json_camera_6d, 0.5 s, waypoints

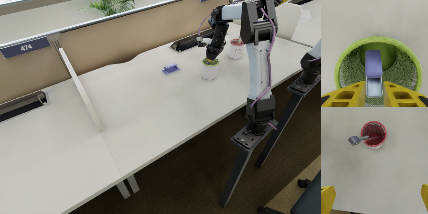R 563 -502 892, -23 41 88, 76 -49 43, 93. L 276 -257 965, -7 66 75, 59 -58 56, 17. Camera 612, -9 -72 -69
{"right": {"position": [0.563, -0.502, 0.892], "rotation": [-0.613, -0.764, 0.200, 0.756, -0.494, 0.430], "gripper": 0.093}, "left": {"position": [0.276, -0.257, 0.965], "rotation": [-0.806, -0.478, 0.349, 0.588, -0.579, 0.565], "gripper": 0.017}}

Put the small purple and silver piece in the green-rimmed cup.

{"right": {"position": [0.563, -0.502, 0.892], "rotation": [-0.612, -0.764, 0.201, 0.757, -0.493, 0.430], "gripper": 0.094}, "left": {"position": [0.277, -0.252, 0.973], "rotation": [-0.806, -0.490, 0.333, 0.587, -0.585, 0.560], "gripper": 0.000}}
